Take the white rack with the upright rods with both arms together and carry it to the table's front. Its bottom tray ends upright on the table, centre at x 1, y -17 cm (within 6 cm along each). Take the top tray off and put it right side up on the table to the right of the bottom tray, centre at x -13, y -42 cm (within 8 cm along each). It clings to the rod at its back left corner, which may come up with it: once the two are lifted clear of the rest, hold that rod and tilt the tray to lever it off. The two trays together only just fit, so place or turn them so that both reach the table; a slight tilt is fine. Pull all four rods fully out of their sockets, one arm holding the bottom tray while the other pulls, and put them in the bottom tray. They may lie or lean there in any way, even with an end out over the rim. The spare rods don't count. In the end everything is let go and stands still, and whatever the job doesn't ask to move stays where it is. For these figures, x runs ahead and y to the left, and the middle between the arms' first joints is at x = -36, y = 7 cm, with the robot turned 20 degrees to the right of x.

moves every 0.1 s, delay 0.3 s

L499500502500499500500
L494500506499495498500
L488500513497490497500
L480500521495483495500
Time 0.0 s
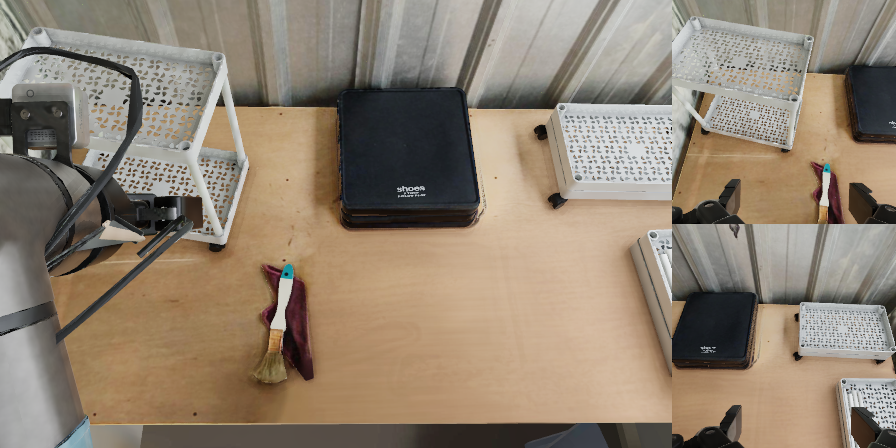C562 R601615320498586551600500503088 L453616314498587549600500503088

L471500530493477493500
L463502538491470491500
L455505546490464490500
L448508552489459490500
L442512556489456490500
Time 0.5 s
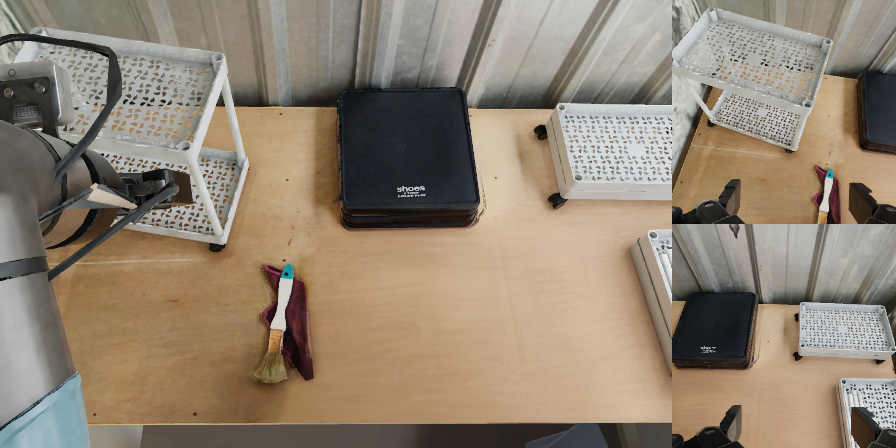C562 R601615320498586551600500503088 L449616319496589545599496516088

L438517559489453491500
L435521560489451492500
L434526560489451494500
L434530558490452495500
L435532555491454497500
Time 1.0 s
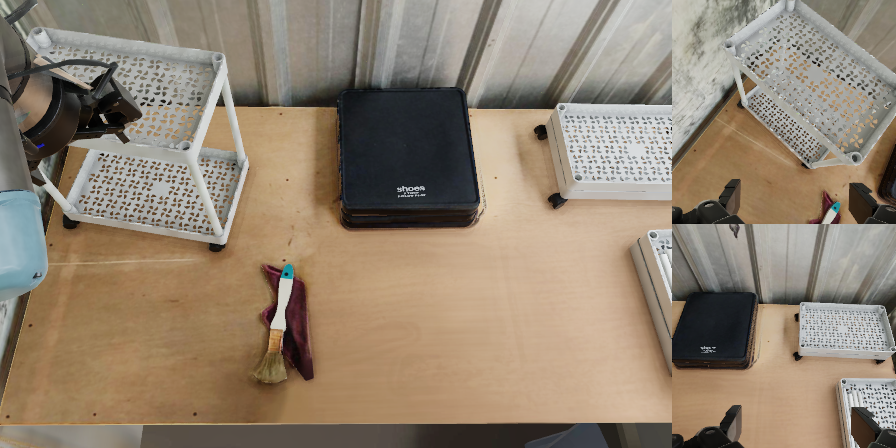C562 R601615320498586551600500503088 L434619334489594531582491556088

L439534550492457498500
L444533544493461499500
L451531537494466500500
L460527530495472501500
L471520522497480501500
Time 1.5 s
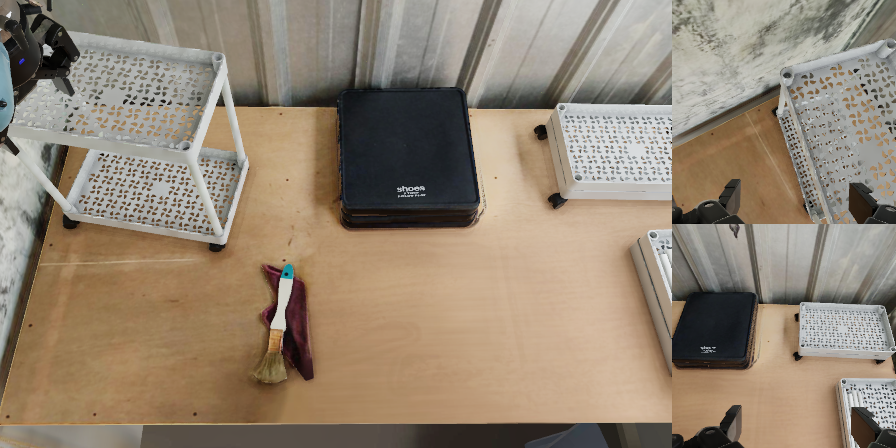C562 R601615320498586551600500503088 L415628351483597514546495589088

L481513514498487501500
L489507508499493500500
L494504504499496500500
L497502502
L498501501
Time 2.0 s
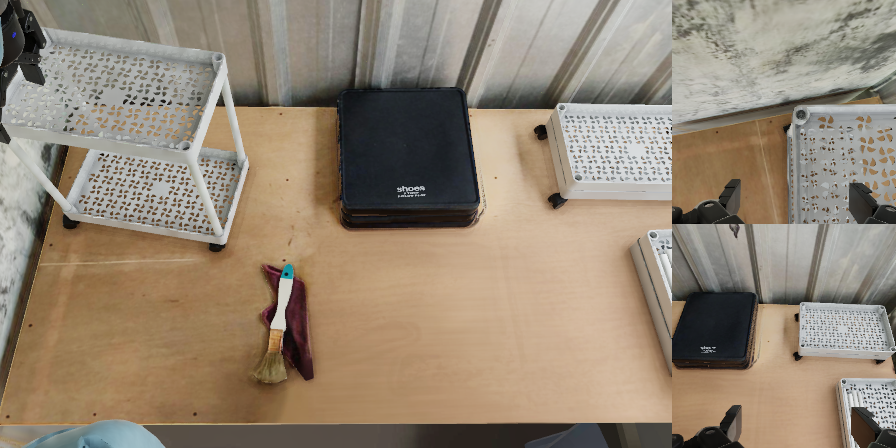C562 R601615320498586551600500503088 L404635360480598505520500598088

hold
R497498503
R489494512499501501500
R476488525498501501500
R459481542496502502500
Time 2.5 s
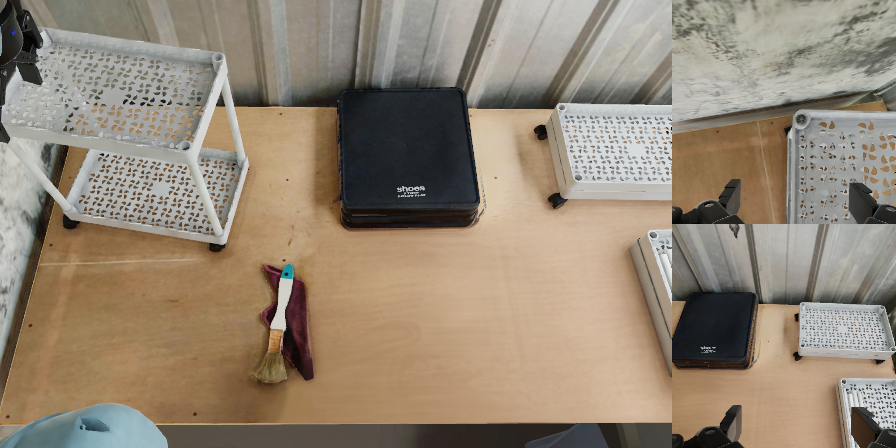C562 R601615320498586551600500503088 L403636360480598503518500598088

R440476558494503502500
R418474573493504503500
R395476584492505503500
R413483567494505502500
R395489571494505501500
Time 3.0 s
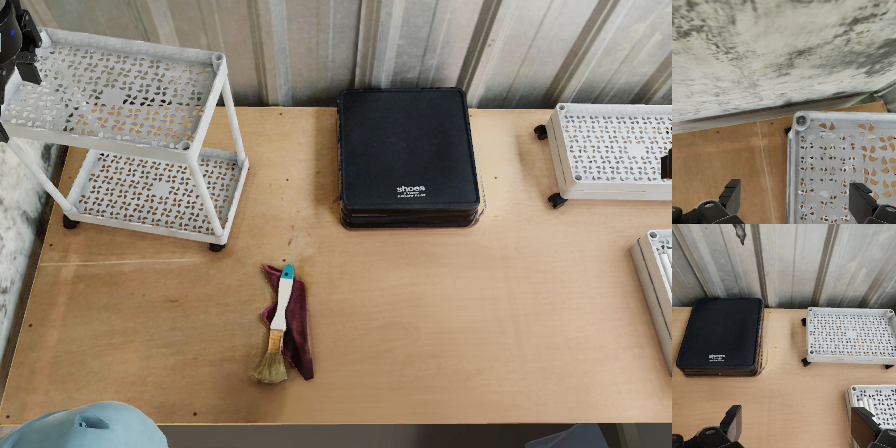C562 R592611329498588548600502501088 L403636360480598503517500598088

R376497573494506501500
R398500558495504500500
R375508560494505500500
R406508542496504500500
R382517544496505500500
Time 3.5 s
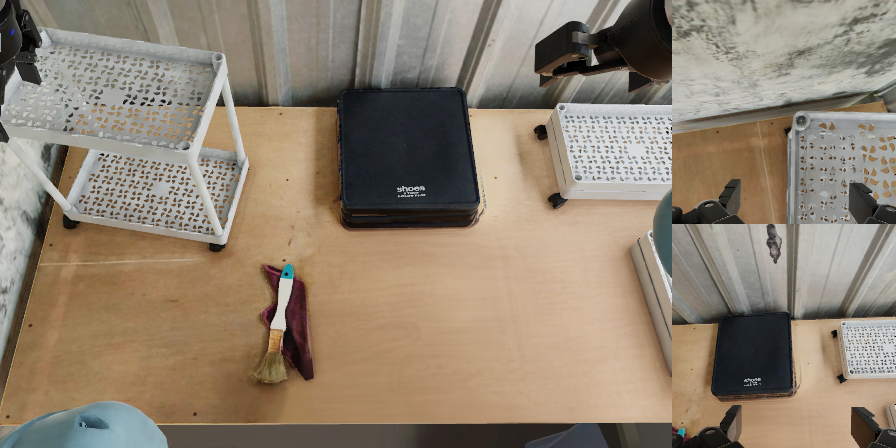C562 R563606351498591542600504496088 L403636360480598503517500598088

R359528542496505499500
R383525533497504499500
R365536529497505499500
R400529518497503499500
R385538514497504498500
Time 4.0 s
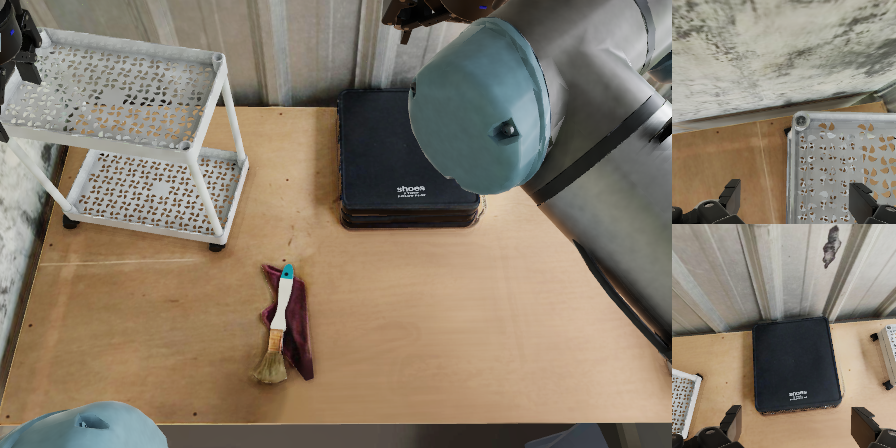C562 R528610366500593538599504491088 L403636361480598503518500598088

R375547508498504498500
R399539504498503498500
R394545499499504498500
R401545494499503498500
R409544492500503499500
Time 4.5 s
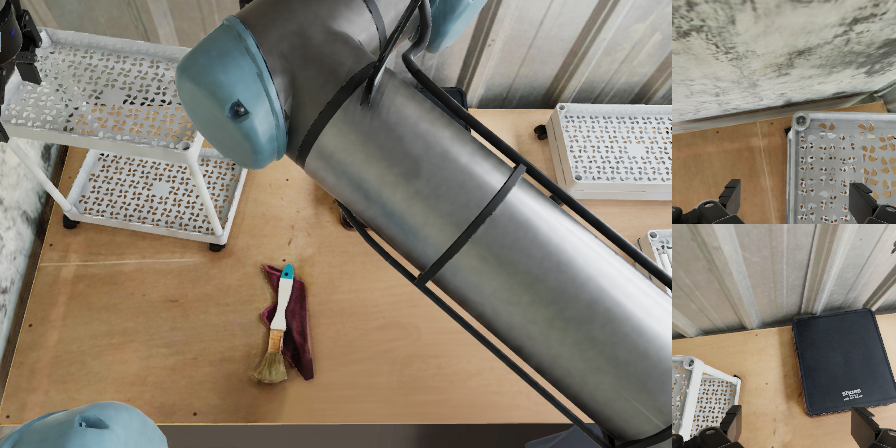C562 R493620373503594535599502486088 L403636360480598503518500598088

R427536492
R451526493
R470516496
R484509497
R492504499
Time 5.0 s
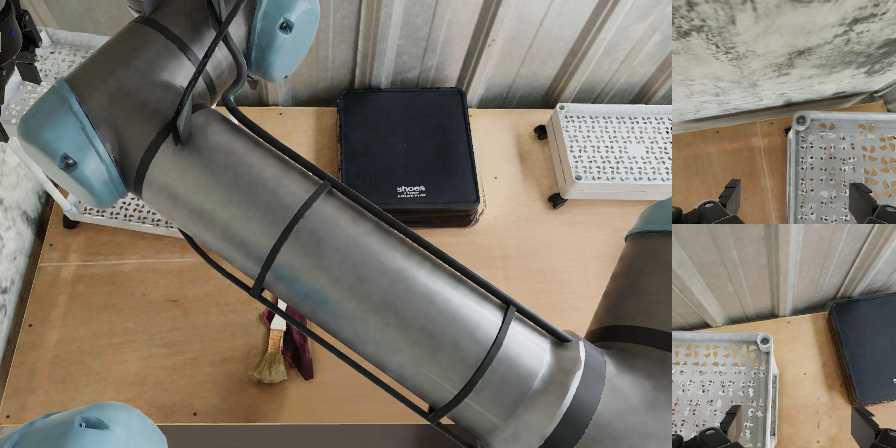C562 R465633372505594534599501483088 L403636360480598503518500598088

R496502500
R497501500
hold
hold
R499506501500500499460 L499506500500500500460
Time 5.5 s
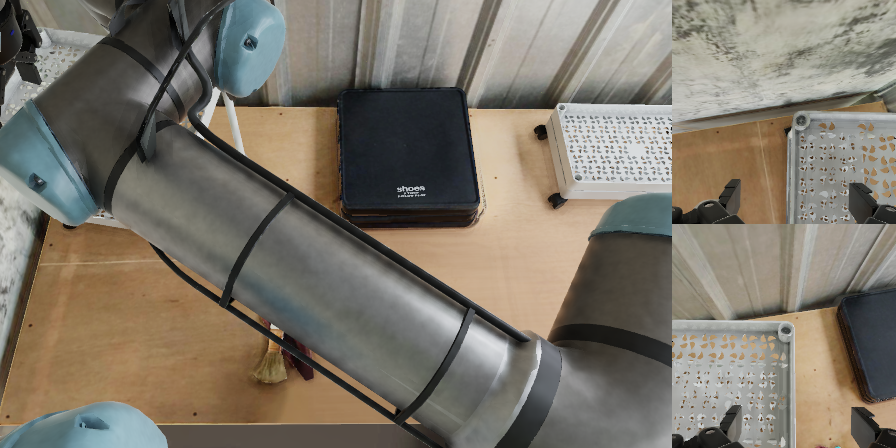C562 R459636371506594534598500483088 L403636360480598503518500598088

R500512503500500499460 L499512501500500500460
R500517504500500499460 L498517501500500500460
R501522505 L498521501
R501524506500500500466 L497523502500500500469
R502525506500500500480 L497525502500500500482
R502526506500500500494 L497526502
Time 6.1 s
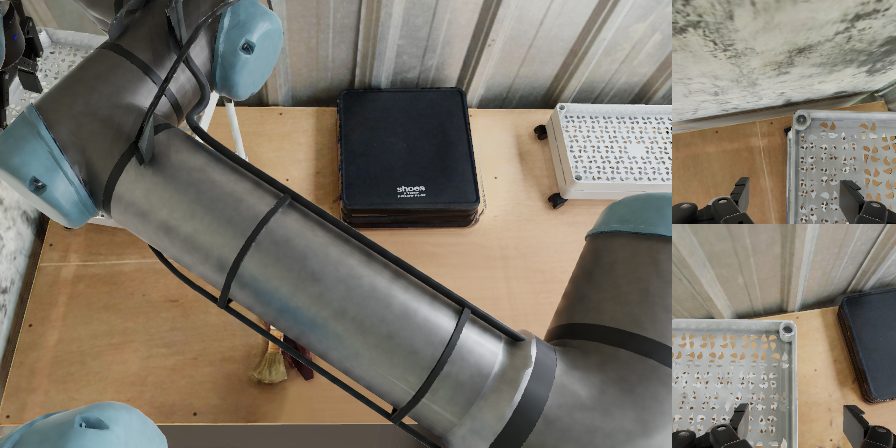C562 R459638371506594534598500483071 L403638361480598503518500598069

R502524506 L497524502
R501518504499500500460 L498518501500500500460
R501512503499500500460 L498513501500500500460
R501508502499500500460 L499508500500500500460
R501505501500500500460 L499505500500500500460
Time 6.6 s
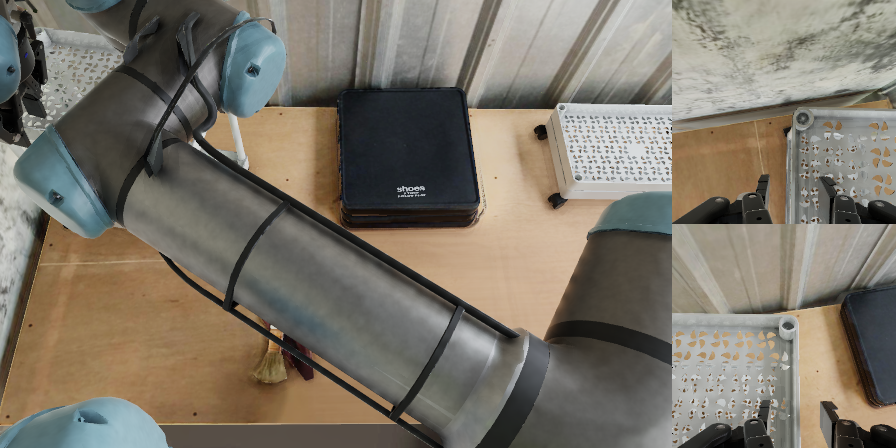C562 R459644373506594534598500482044 L402645361480598504518500598044

R501503501500500500466 L499503500500500500468
R500502500500500500481 L499502500500500500483
R500501500500500500495
hold
hold
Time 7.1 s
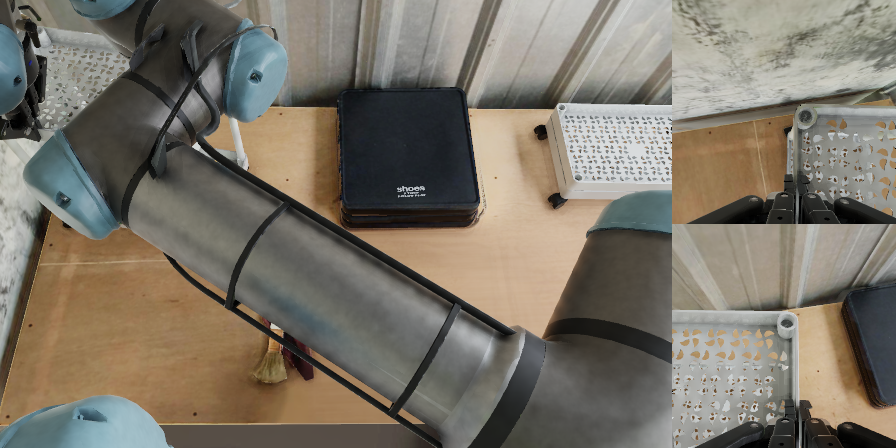C562 R459647374506594534598500482005 L402647361479598504518500598005

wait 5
R500494500 L500495500
R500488500 L500489500
R500482500 L500483500
R500477501 L500478500
R500475501 L499475501
R500475501 L499474500
R500475501 L500474500
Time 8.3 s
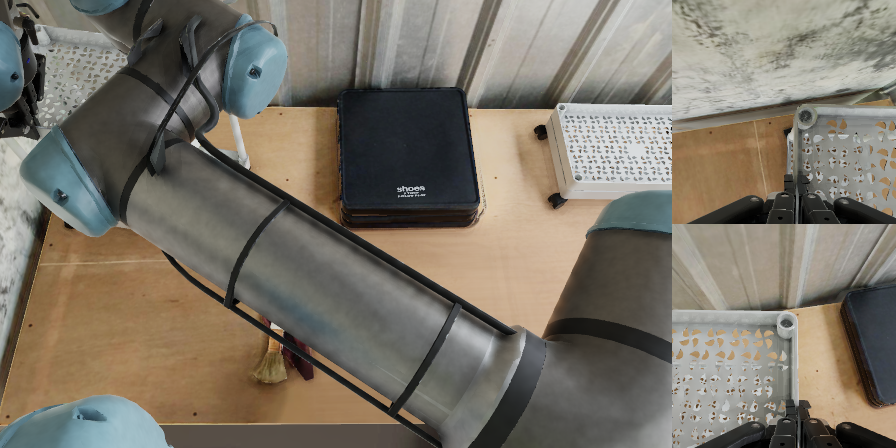C562 R460645373506594533598500482004 L402646361480598504518500598005

R500475501 L500473500
R500475501 L500473500
R500474501 L500472500
R500474501 L500472500
R500475501 L500473500
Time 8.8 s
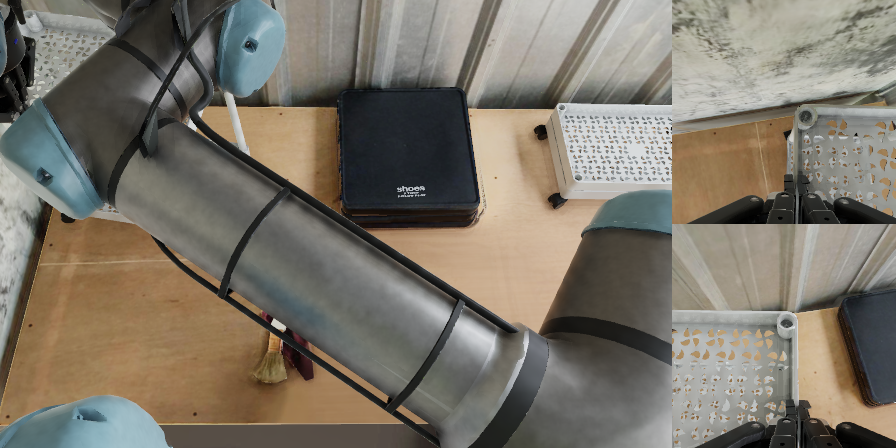C562 R460638373506594533598500482004 L402639361480598503518500598005

R500481501 L500479501
R499487501 L499486501
R499493501 L499491501
R500496501 L500495501
R500498501 L500497501
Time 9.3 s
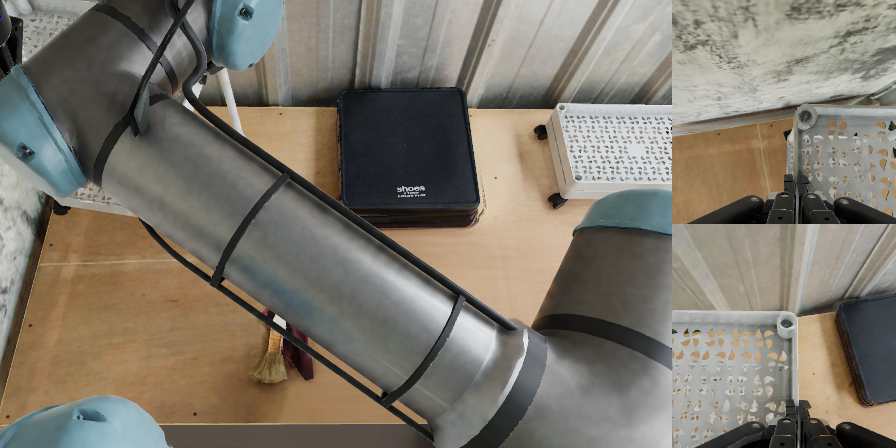C562 R460631373506594533598500482004 L402632361480598504518500598005

L500498501
L500498501
hold
hold
hold
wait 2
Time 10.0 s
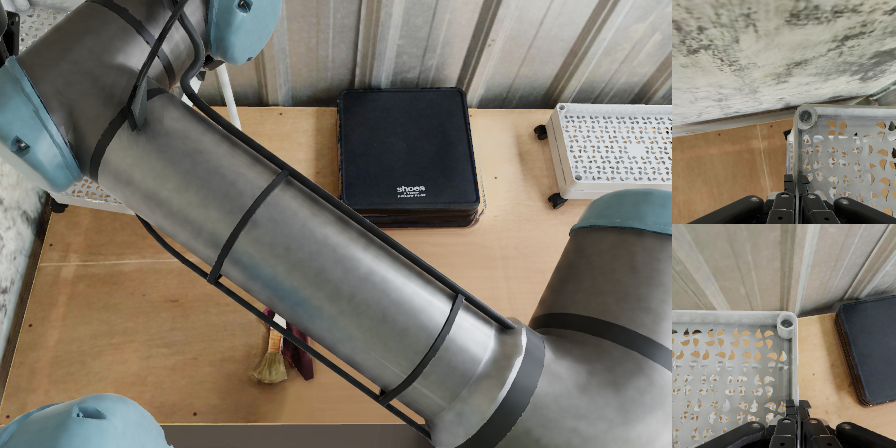C562 R459630374506594533598500482004 L401630361480598504518500598004

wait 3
R504497498 L505497497
R509493496 L509494495
R513490495 L513491493
R516487493 L517488491
R516487493 L516488492
R517489492500499500496 L518490491500499500496
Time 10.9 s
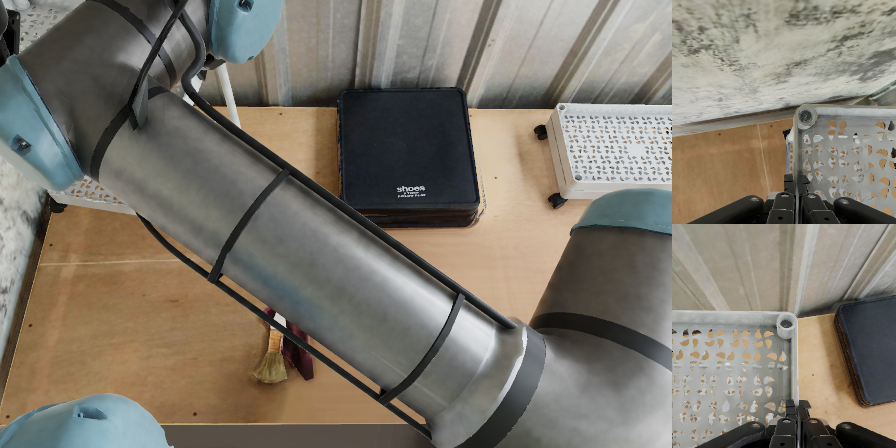C562 R460629374506594533598500482004 L402629361480598504518500598004

R519491492 L519492491
R520493491 L520494490
R521495491 L521495490
R521496491500499500496 L522497489500498500496
R522496491 L522497489
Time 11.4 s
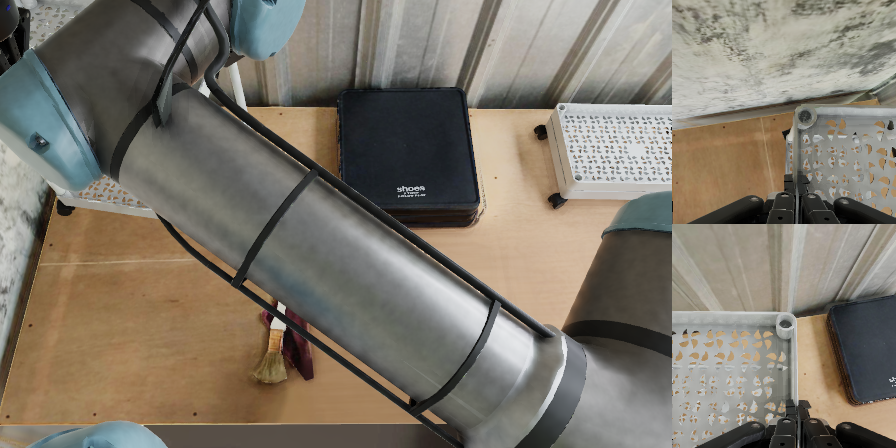C562 R465626372506594533599500483004 L407627359480598503517500599004

R522497491500498500496 L523498488
R522497490 L523499488
R522498490 L523499488
R522498490 L523500488
R522499490 L523500488
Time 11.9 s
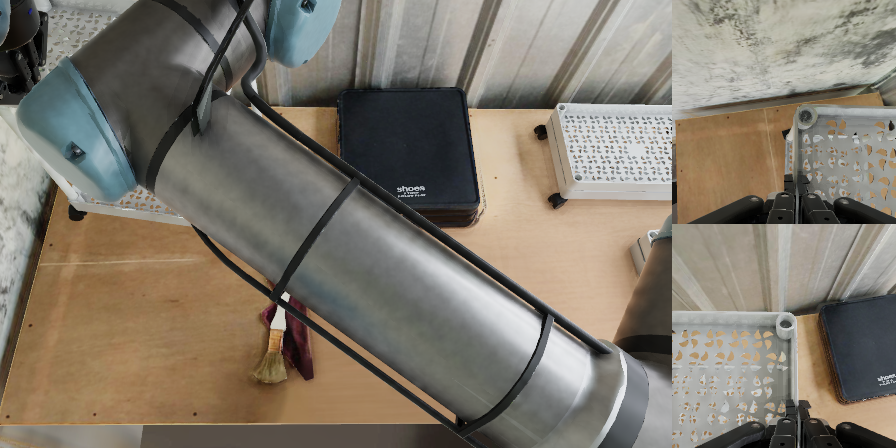C562 R472625369506594534599499484004 L414625356479598503516500599004

R522499490 L523500488500499500496
R522499491500499501496 L523500488
R522498491 L523500488
R518498492 L519500490
R518498492 L519500490500499500496
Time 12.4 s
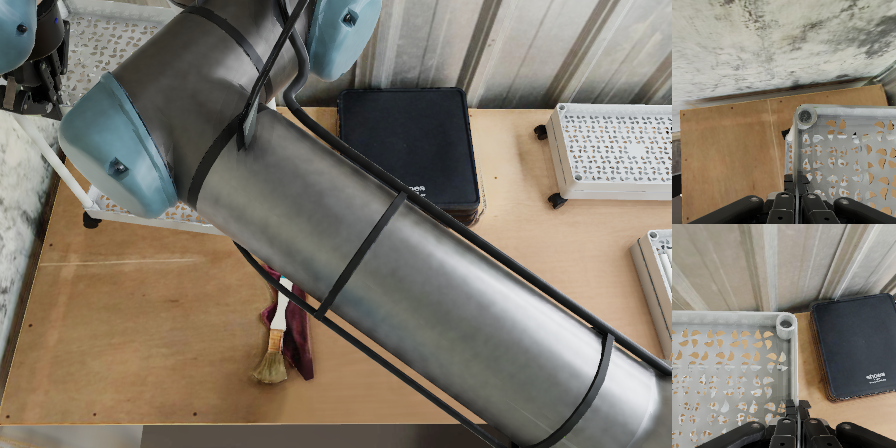C562 R478625367506594534599499485004 L421625352479598503515500599004

R518498492500499501496 L519501490
R519498491 L520501490
R521498491 L521501489500498500496
R521498491500498501496 L522501489
R522498490 L522500489
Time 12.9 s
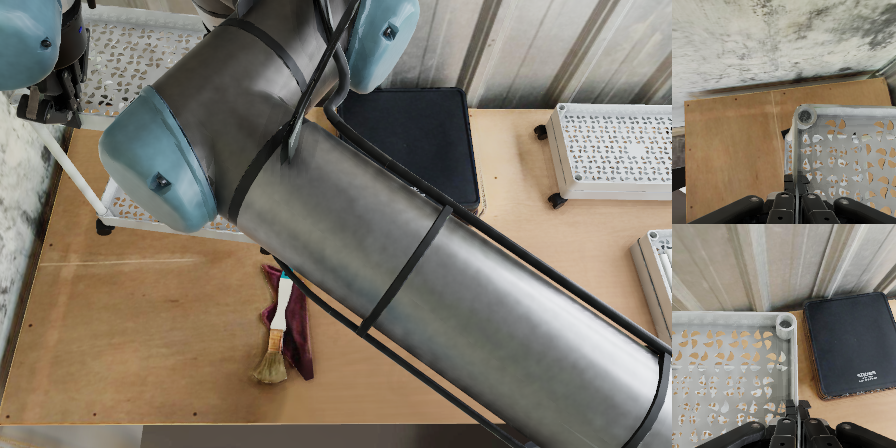C562 R484625364505594533599499486004 L427625349479598503514500599004

R522499490 L523500489
R522499490 L523500488
R518499492 L518500490
R518499492 L518501490
R518499492500499500496 L519501490500499500496
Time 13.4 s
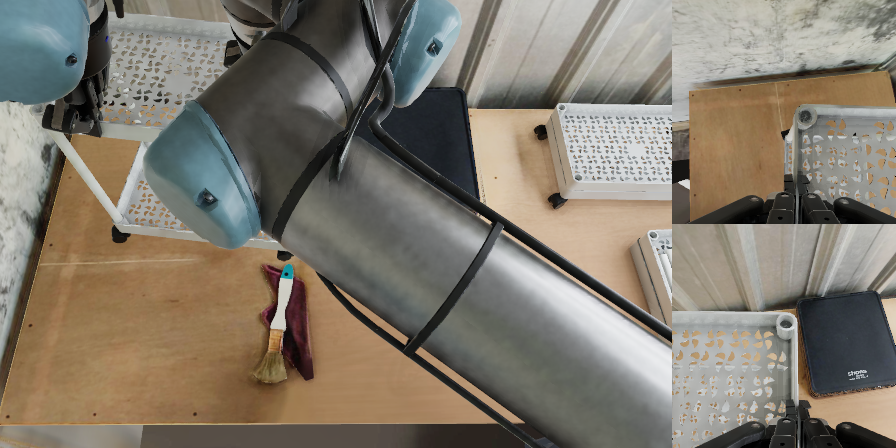C562 R490625362505594534599500487004 L433625346479598503513500599004

R520499492 L520501489
R521499491 L522500489
R521498491 L522500489
R522498490500499500496 L522500489500499500496
R522499490 L522500488
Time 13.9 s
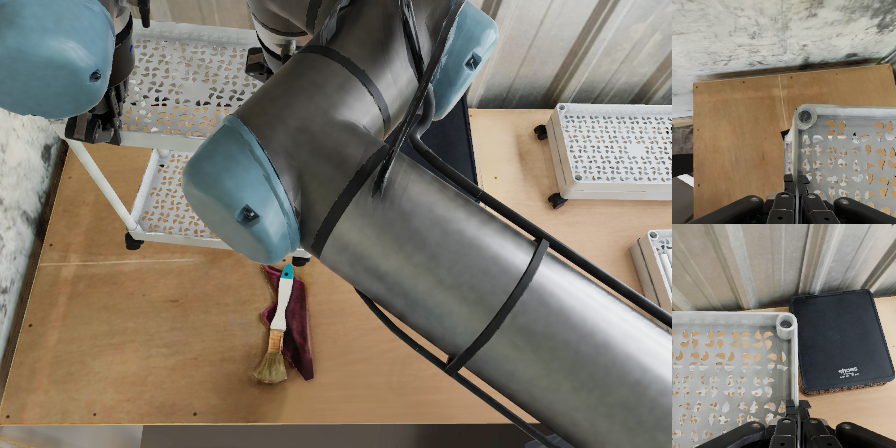C562 R496625360504594533599500488004 L439625344479598503512500599004

R522499490500498501496 L523501488500498500496
R518499492 L518501490
R518499492 L518501490
R518499492 L519500490
R519499491 L520500490
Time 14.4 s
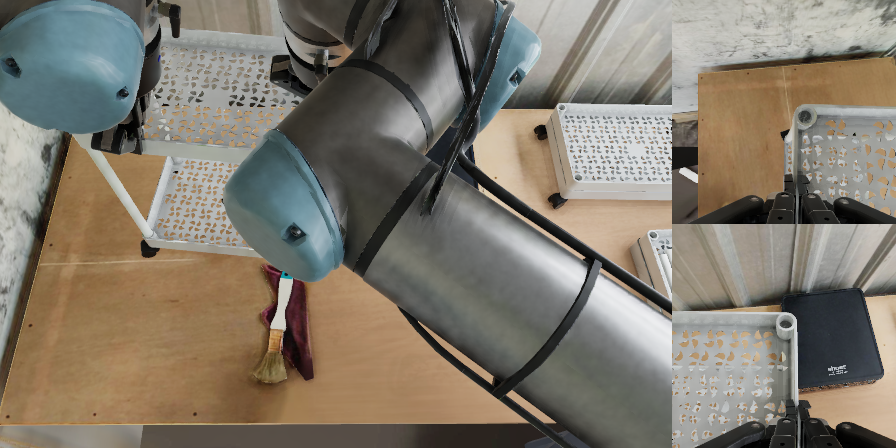C562 R503625357504594533599499489004 L446625340479598502511500599004

R521499491 L521500489
R521499491501499500496 L522500489500499500496
R522499491 L522501488
R522499491 L523501488
R522499491500498500496 L523501488500499499496
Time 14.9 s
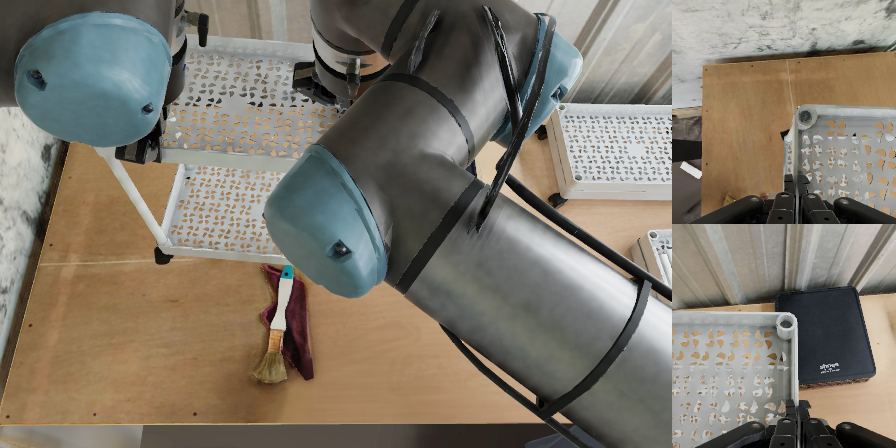C562 R508625355504594533599500490004 L451625338479598502510500600004

R518499492 L519500490
R518499492 L518500490
R518499492 L519500490500499500496
R520499491 L520500490
R521499491 L521500489
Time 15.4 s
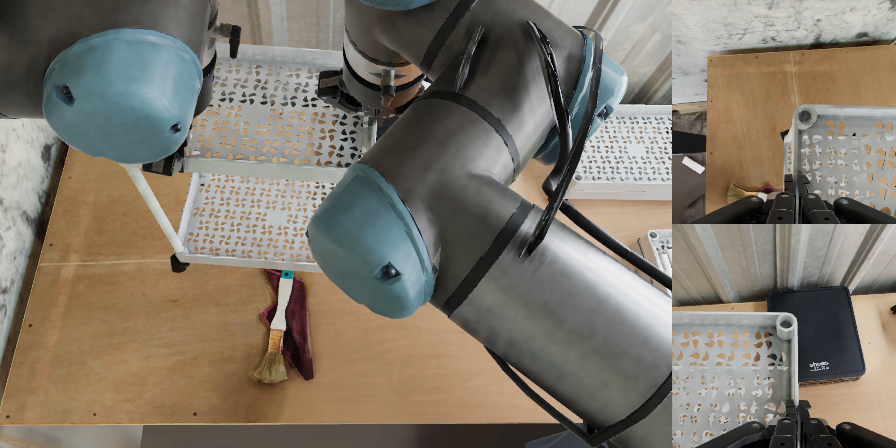C562 R515625352503594534600500491004 L458625335479598502509500600004

R521499491 L522501489500499500496
R521499491500499501496 L522501489
R522499491 L522501489499498500496
R522499490 L522501488
R518499492 L518500490
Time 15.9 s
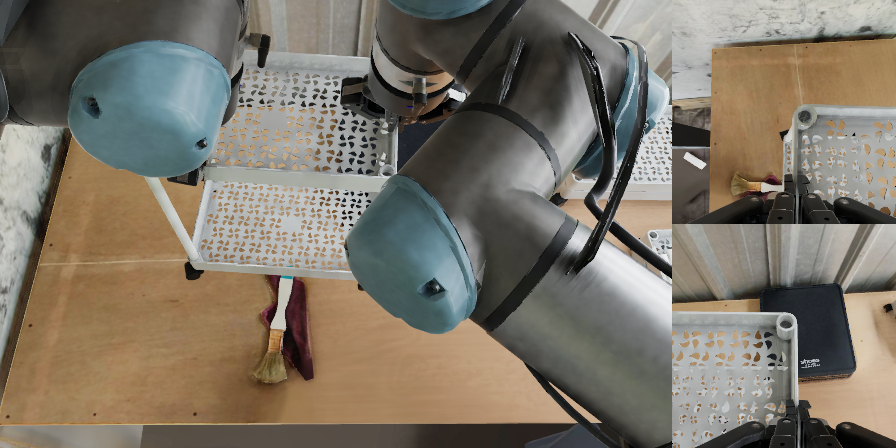C562 R520625350503594534600499492004 L464625332479598502508500600004

R518499492500499500496 L519500491
R518499492 L519500491
R520499492 L520500491
R521500491500498500496 L521500490500499500496
R522500490 L522500490
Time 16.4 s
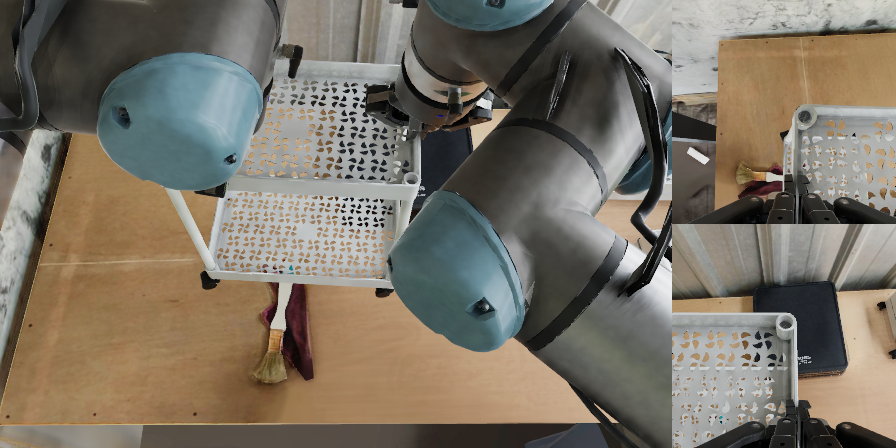C562 R526625347503594534600500493004 L470625329479598501507500600004

R522500490 L522500490
R522500490 L522500490
R522500491 L523500490500499500496
R518500492 L518500492
R518500492 L519500491
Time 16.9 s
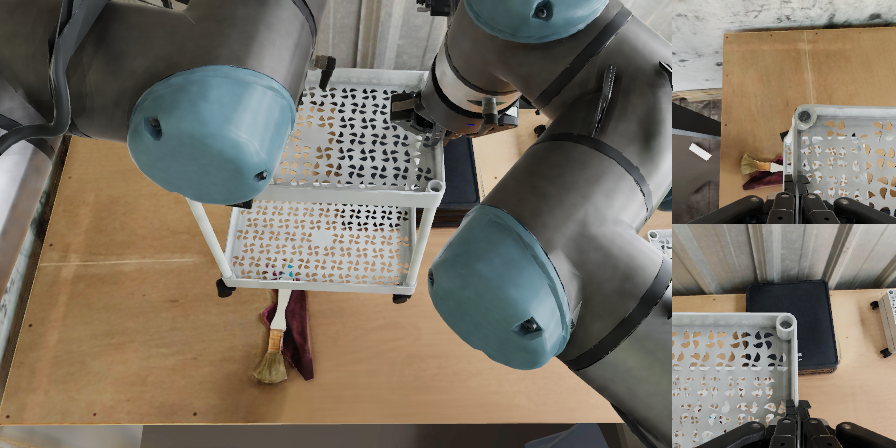C562 R533625345502594534600500494004 L476625326479598501506500600004

R518500492500499501496 L519500491500499500496
R520499492 L520500491
R521499491 L521500490500498500496
R521499491501499500496 L522500490
R522499491 L522501490
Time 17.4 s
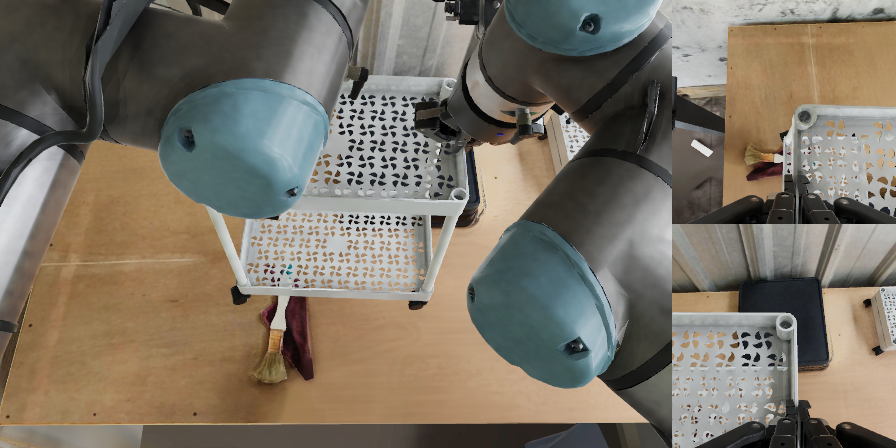C562 R538625343502594534600500495004 L482625323479598501505500600004

R522500491501499500496 L523501490
R522500491 L523501490
R518500492 L519500491
R518500492500499500496 L519500491500499499496
R518500492 L519500491
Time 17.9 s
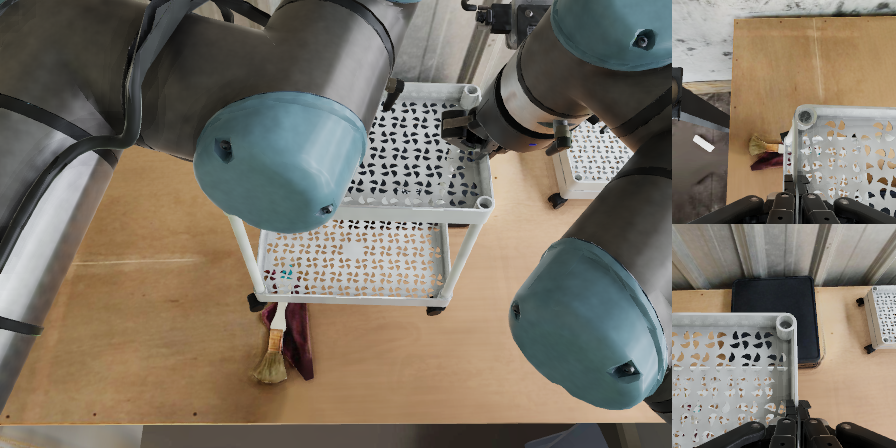C562 R545625340502594534600500496004 L489625320479598501504500600004

R519500492500498501496 L520500490
R521500491 L521500490
R522500490 L522500490500499500496
R522500490 L522500490
R522500490 L522500490
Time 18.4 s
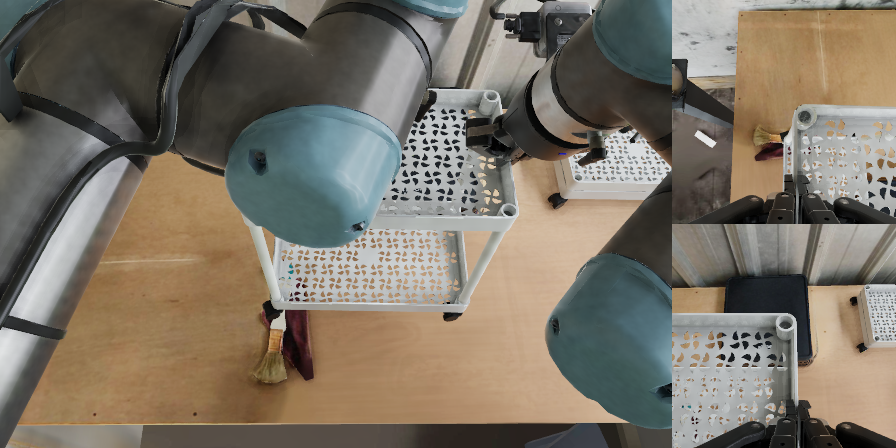C562 R550625338501594534600500497004 L495625317479598500503500600004

R522500491500499500496 L522500490500498500496
R518500492 L518500492
R518500492 L519501491
R518501492 L519502491
R520502491 L520502491
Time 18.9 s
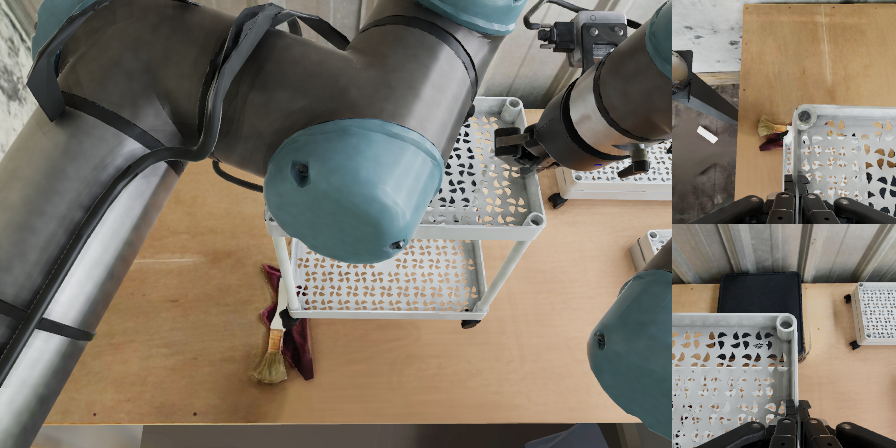C562 R557625335501594534600500498004 L501625314479598500502500600004

R521503491500499500496 L521503490
R521503491 L522503490
R520503492 L520503491500499500496
R519505492 L520505491
R518507492500499500496 L519508491
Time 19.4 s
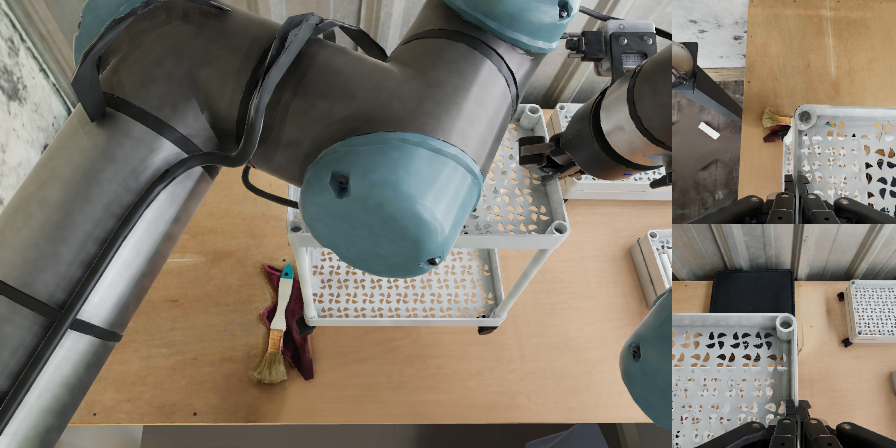C562 R562625333501594534600500498004 L507626311479598500501500600004

R518510492 L519510491
R517510493 L517511492
R515514493 L515514493
R513516494500499501496 L513517494500499500496
R512519495 L512520494
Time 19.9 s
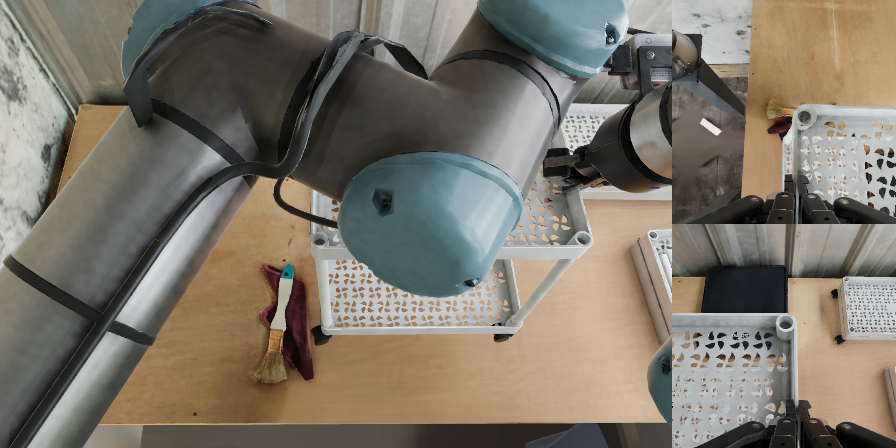C562 R568627331501594534600500499004 L513627308479598500500500600004

R511520495 L511521495
R508522496 L508523496
R506523497 L506524497
R504524497 L504525498
R503524498 L503526498
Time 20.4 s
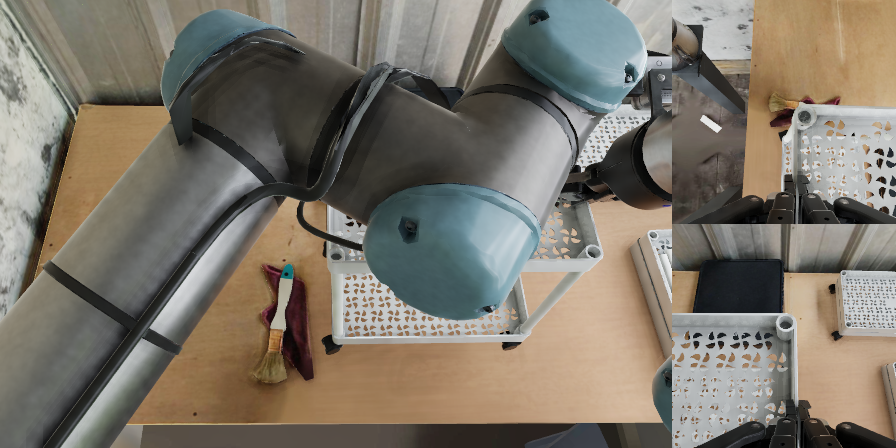C562 R572632329500594534600500500004 L517632306479598500500500600004

R502520498 L502521499
R501520499 L501521499
R501520499 L501521499
R500520499 L500522499
R500520499 L500522500
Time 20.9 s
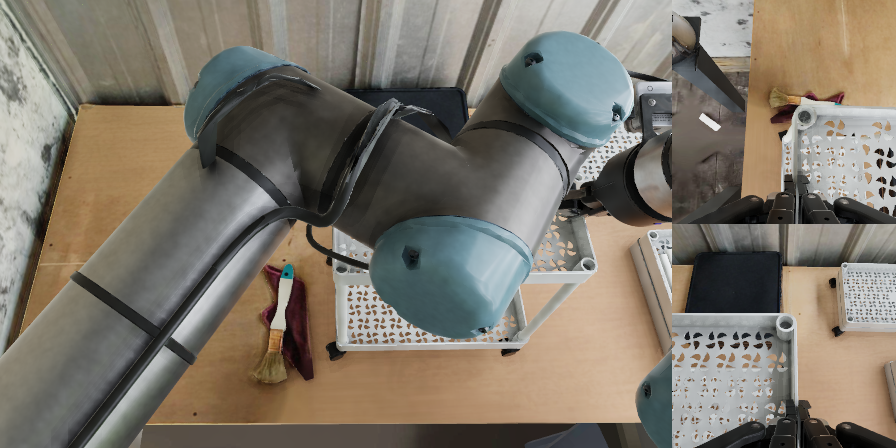C562 R573639329500594534600500500004 L519639306479598500500500600004

R500519499 L500521500
R500514499 L500516500
R500510499 L500511500
R500506499 L500507500
R500503499500499500528 L500505499499499500528
